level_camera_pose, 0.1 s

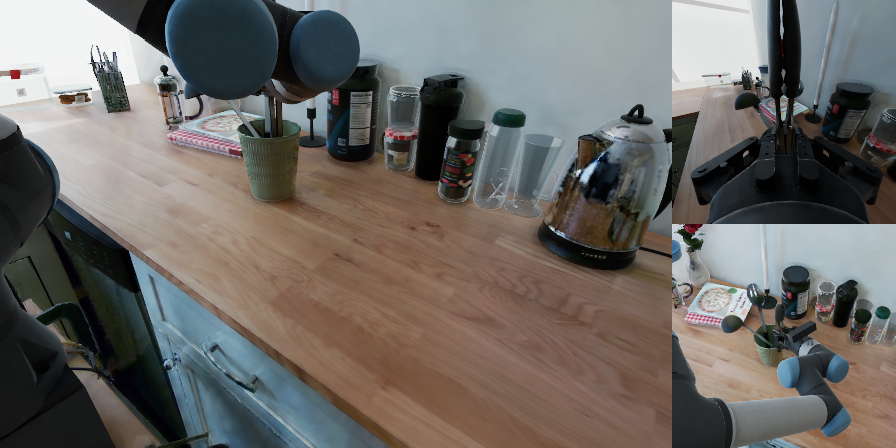R -102 155 700, -33 34 88, 94 0 35, 23. Camera 389, 1 52 85, 100 -2 0
R475539425467534588594500535023

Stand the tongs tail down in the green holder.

R474543425467534588594500535000
